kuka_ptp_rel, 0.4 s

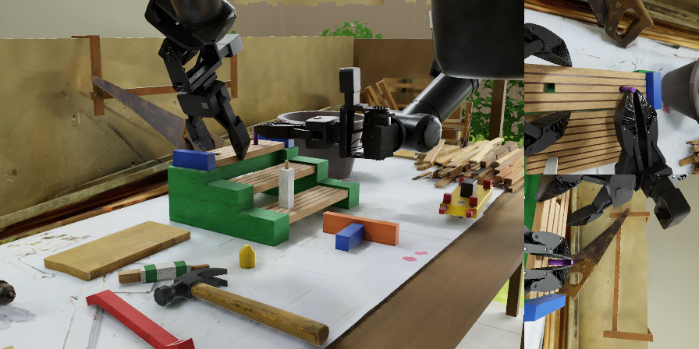R joints -32 -32 91 -87 -32 -31 -63, 480 -47 155, 99 15 -2, 15 -99 1, 9. L joints -72 36 -90 -86 32 36 -46, 492 51 111, 0 -47 -88, -100 0 0, 70. Camera -233 945 351, 56 -79 -23, -81 -58 0

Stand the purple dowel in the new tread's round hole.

R: PTP_REL {A1 0.32, A2 0.52, A3 0.01, A4 1.33, A5 0.10, A6 -0.79, A7 0.32}
R: GRIP(0.0)
L: GRIP(55.3)
